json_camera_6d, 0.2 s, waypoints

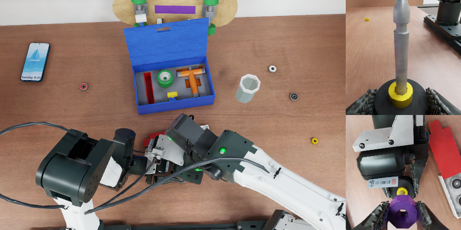R 16 122 739, -34 24 91, 27 -90 34, 23. L 18 165 839, 98 17 10, -13 93 -35, 47. Camera 891, -1 -37 -93
{"right": {"position": [0.016, 0.122, 0.739], "rotation": [-0.899, -0.363, -0.245, 0.270, -0.900, 0.342], "gripper": 0.023}, "left": {"position": [0.018, 0.165, 0.839], "rotation": [0.158, -0.331, -0.930, -0.126, 0.928, -0.351], "gripper": 0.047}}

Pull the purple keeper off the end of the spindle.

{"right": {"position": [0.015, 0.122, 0.739], "rotation": [-0.899, -0.362, -0.247, 0.270, -0.902, 0.337], "gripper": 0.000}, "left": {"position": [0.017, 0.168, 0.840], "rotation": [0.166, -0.347, -0.923, -0.118, 0.922, -0.368], "gripper": 0.070}}
